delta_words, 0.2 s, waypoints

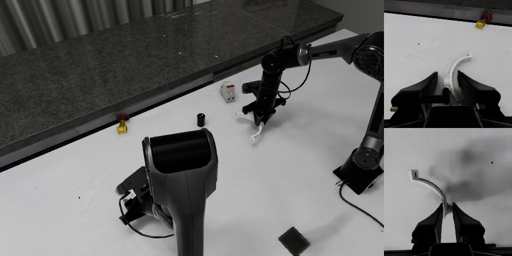R 235 666 693, -2 100 -3, 94 3 35, 17. L -163 691 413, -59 61 52, 67 1 74, 43. Camera 711, 0 71 71, 100 0 0

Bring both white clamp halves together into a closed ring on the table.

R right 0 close 17 L tipaway 0 close 4
